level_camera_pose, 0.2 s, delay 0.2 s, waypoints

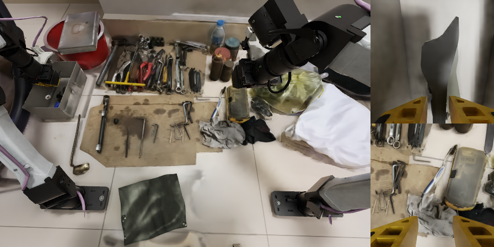R 160 387 331, -20 89 40, 97 13 19, 31. L -540 536 457, -6 99 14, 100 6 -1, 20. Camera 617, -1 89 46, 100 1 0
R540597333480589540597513519031 L365634364494599514600506499020

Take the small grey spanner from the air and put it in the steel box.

R544597332491591541598502518031 L367644361500600507600500500000
